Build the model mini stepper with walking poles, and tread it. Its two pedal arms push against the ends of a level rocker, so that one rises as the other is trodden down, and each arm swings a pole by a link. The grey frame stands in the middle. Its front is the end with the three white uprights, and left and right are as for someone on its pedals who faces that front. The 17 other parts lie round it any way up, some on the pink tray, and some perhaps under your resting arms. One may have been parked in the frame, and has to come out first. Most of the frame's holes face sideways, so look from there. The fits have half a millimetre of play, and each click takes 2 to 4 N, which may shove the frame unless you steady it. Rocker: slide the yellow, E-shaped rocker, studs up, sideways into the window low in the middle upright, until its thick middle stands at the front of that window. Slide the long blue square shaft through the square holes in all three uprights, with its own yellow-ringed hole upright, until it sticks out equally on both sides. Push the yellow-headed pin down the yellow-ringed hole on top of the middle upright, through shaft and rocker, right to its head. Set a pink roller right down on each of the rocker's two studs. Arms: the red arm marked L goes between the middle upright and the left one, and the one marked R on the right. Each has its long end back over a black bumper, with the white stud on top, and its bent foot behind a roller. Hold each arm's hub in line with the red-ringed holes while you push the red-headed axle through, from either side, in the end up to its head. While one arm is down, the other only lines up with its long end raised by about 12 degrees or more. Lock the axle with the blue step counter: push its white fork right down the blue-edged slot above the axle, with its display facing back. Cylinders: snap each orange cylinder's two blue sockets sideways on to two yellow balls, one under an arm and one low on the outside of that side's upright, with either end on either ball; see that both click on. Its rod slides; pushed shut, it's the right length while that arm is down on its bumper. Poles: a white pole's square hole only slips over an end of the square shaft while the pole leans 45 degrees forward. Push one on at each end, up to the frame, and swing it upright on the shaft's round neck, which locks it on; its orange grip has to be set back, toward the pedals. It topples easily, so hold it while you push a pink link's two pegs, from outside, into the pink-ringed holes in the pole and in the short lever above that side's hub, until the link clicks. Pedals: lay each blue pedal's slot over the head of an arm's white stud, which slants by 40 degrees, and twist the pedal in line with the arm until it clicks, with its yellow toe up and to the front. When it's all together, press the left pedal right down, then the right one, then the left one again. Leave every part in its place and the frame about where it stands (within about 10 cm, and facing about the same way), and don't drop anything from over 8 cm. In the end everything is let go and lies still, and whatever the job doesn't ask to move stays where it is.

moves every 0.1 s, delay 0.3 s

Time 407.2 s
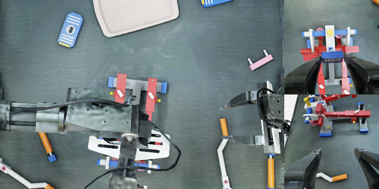C588 R547679240414550488498521598058 L496674225495593464400498509039

R499486494509494508500
R499491496505496505500
R500494498502498503500
R500497498
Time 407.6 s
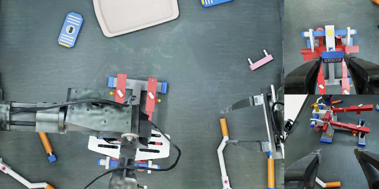C588 R547673238410541486486504599058 L496674225495593464400498509039

R500496498
R500497498
R500497498
R500499498
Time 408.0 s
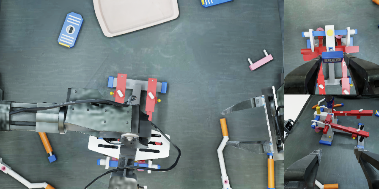C588 R547672238409539485484500599058 L496674225495593464400498509039

R500498500
hold
hold
hold
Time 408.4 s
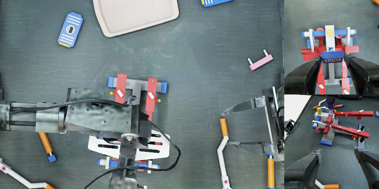C588 R547672237409538485483500599058 L496674225495593464400498509039

hold
L501502500
L501502499
L501502499
L500502500
L500502501
L501502500
L501502500
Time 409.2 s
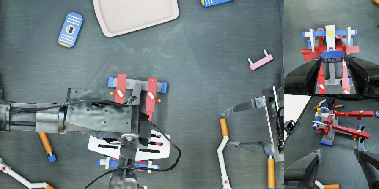C588 R547671237409538484483500599058 L497674225495593464400499509039

L500503500
L500502500
L500503501
hold
L500502500
L500501500
L500502500
L500501500
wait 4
L500502500
L501503499
L501504500
L500506500
L500506499
L500506499
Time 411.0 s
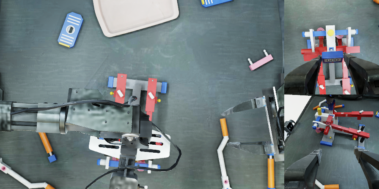C588 R547671237409538484483500599058 L497675225495593464400498509039

L500504500
L501503500
hold
hold
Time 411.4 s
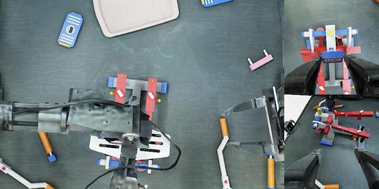C588 R547671237409538484483500599058 L497676225495593464400498509039

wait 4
L500504500
L500509499
L501508500
L500507500
L501507500
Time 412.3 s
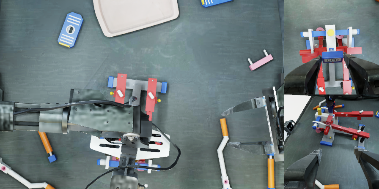C588 R547671237409538484483500599058 L497678225495593464400498509039

L500509500
L500506499
L500506500
L499507502
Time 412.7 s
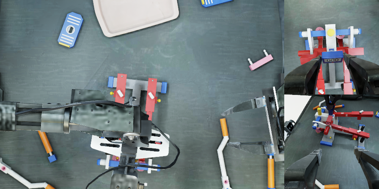C588 R547671237409538484483500599058 L497681225495593464400498509039

L500505502
L500504502
L500504502
L500504501
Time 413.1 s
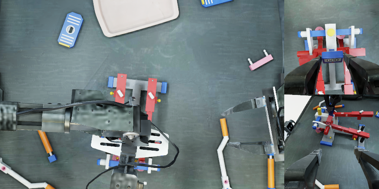C588 R547671237409538484483500599058 L497682225495593464400499510039

L500504501
L500504502
L500505501
L500504501
L500504502
L500505501
L500504502
L500505501
L500505502
L500504502
L500504501
L500505501
L499505502
L500504502
L500504501
L500504501
L500504502
L500504501
L500504501
L500502501
L500501500500500500490
L500501500500500500514
L501501501500500500509
L500500500500500500505
hold
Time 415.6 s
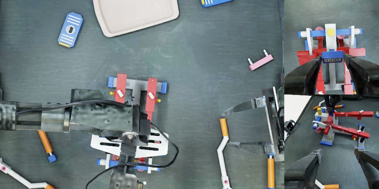C588 R547671237409538484483500599058 L497682225496593464400499510040

hold
hold
hold
hold
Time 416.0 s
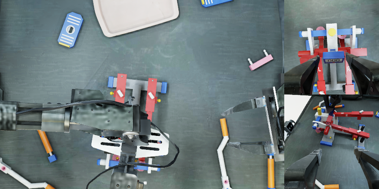C588 R547671237409538484483500599058 L497682225496593464400500510047

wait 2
L500487505
L500475510
L502471511500498500500
L502471513500495499500
L501479510500492499500
L499486508501490500500
L496490506501486502500
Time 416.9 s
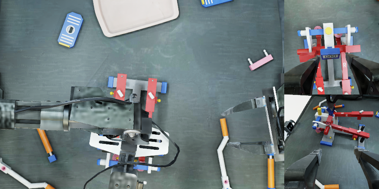C588 R547671237409538484483500599058 L496678226493593464401496510047

L493492506501482503500
L490496506501480505500
L490497507501479505500
L489498507501478505500
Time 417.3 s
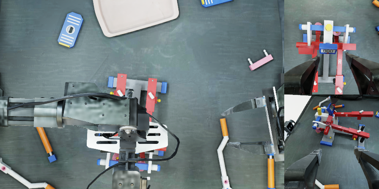C588 R547671237409538484483500599058 L495675228495593465400493496047

L488499507501478505500
L488499507501478505500
L488500506500478505500
L489500506501478505500
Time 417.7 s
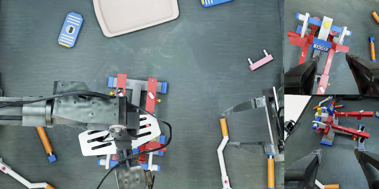C588 R547671237409538484483500599058 L491675229496594465406485471047

L488501506501478505500
L488501505501478505500
L488501505500478505500
L488501506500478505500
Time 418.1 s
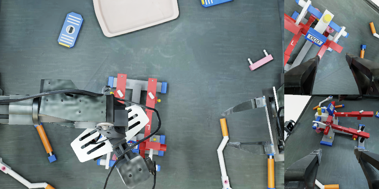C588 R547671237409538484483500599058 L486676231498594465418478447047

L488502506501478505500
L488502505501478505500
L487503504501478505500
L488503504500479505500
